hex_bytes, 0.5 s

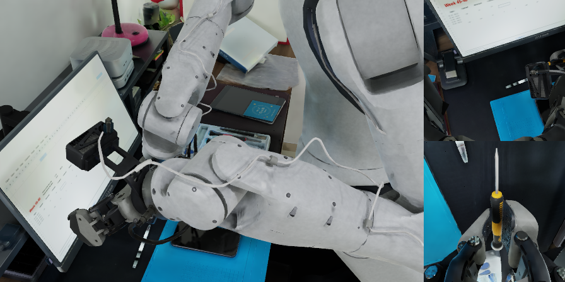R -140 674 626, -26 96 8, -92 -27 29, 11. L -171 492 445, -71 58 40, 50 2 86, 120. Camera 705, 0 63 77, 100 0 0

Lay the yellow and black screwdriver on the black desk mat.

81481187D80382774DFFF800800800800800800000
